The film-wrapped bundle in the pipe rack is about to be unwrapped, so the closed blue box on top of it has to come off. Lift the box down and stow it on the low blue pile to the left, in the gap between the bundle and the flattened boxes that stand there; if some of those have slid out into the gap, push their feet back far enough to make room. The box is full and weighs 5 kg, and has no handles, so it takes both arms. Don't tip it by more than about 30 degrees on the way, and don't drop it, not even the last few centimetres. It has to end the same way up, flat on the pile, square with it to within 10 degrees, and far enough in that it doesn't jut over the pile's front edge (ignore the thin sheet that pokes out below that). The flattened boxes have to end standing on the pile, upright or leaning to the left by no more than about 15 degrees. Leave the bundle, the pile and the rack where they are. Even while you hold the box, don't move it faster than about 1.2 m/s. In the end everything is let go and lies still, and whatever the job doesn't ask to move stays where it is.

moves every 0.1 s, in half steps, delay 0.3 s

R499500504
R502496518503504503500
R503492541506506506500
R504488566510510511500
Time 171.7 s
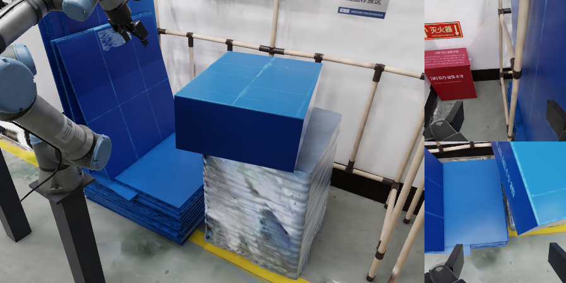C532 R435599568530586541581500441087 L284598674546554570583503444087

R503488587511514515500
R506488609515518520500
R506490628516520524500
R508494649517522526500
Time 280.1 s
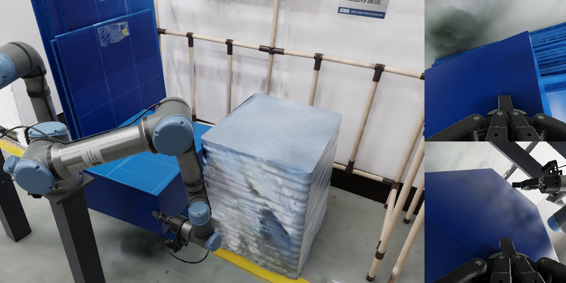C532 R441761522420512559454424454000 L343769569551575542436500577000

R511492520505502496500 L513488521500494500500
R510492518 L513488521500494500500
R510492518505502496500 L513490521499494498500
R508494518 L513488521
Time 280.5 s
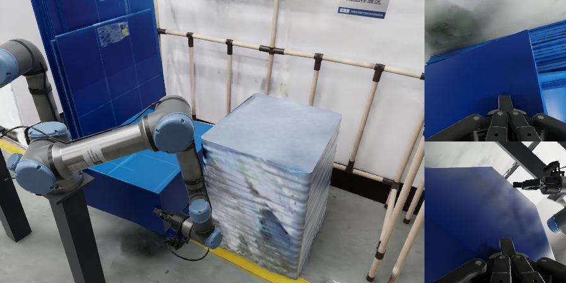C532 R442760525421512560453426452000 L344767572549575544434499575000

R511494520505500496500 L512488519499494498500
R511492520 L512488519
R510492518505502496500 L512488519500494500500
R510492518 L511488522
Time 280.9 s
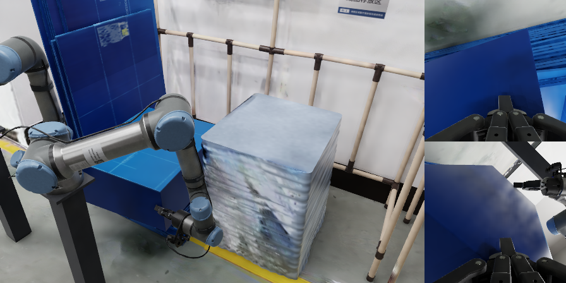C532 R443759528421512561451428451000 L346766576548576545432500573000

R510492518503502497500 L511488522498494501500
R510492518503502497500 L512488519
R511492520 L512488519500494500500
R508494518505502496500 L512488519500494500500
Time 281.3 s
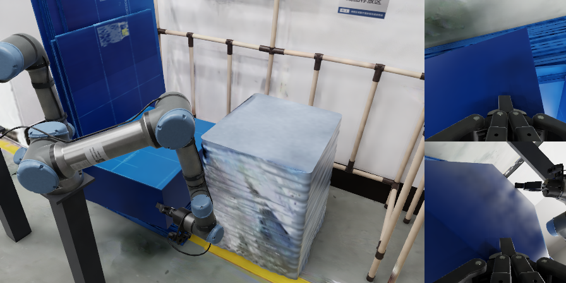C532 R444758531422512561450430449000 L347765579546576546430500571000

R509492520 L514488523500494500500
R510492518505500496500 L513488521
R511492520 L515490520499496498500
R511492520505502496500 L515488520499494498500
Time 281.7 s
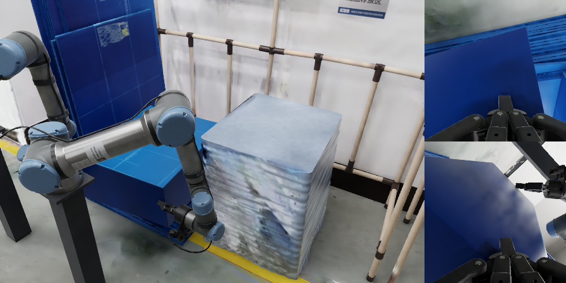C532 R445757534422511562448432448000 L348763582544577547427499569000

R511492520 L513488521499494498500
R510492518505502496500 L512488519500494500500
R510492518 L513488521
R510492518505502496500 L513488521500494500500
